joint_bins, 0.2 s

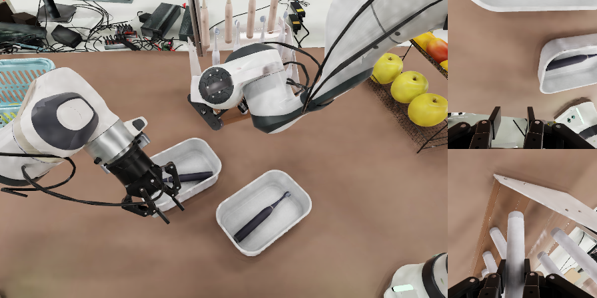R joints 27 26 20 -113 -80 135 -20, 552 -116 157, 70 -15 -70, 61 64 47, 24. L joints -72 2 11 -142 -72 139 -32, 157 38 178, -40 -54 -74, 57 -78 26, 39. Camera -111 -69 769, 59 -1 -80, -2 -100 0

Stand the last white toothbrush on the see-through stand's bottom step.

131 129 124 129 118 133 106 0 128 128 128 128 128 128 128 112
